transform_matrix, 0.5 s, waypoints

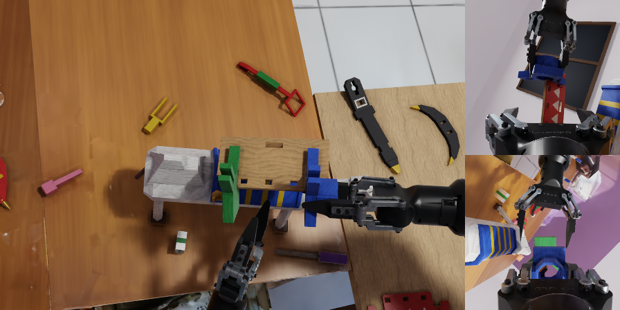R 464 12 243, 15 96 -23, -59 27 76, 50. L 457 68 209, 78 -29 56, 44 -38 -81, 91. Camera 294 213 872, 34 -16 -93, -6 -99 14
right matrix: -0.793 -0.590 0.148 0.464 -0.023 0.272 0.962 0.012 -0.608 0.760 -0.229 0.243; gripper: 0.050
left matrix: -0.448 0.442 0.778 0.457 -0.878 -0.380 -0.290 0.068 0.168 -0.813 0.558 0.209; gripper: 0.091

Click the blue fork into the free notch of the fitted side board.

right matrix: -0.942 -0.114 0.315 0.448 0.287 0.211 0.934 0.021 -0.172 0.971 -0.166 0.260; gripper: 0.007
left matrix: -0.446 0.439 0.780 0.458 -0.879 -0.378 -0.290 0.069 0.167 -0.815 0.555 0.209; gripper: 0.092
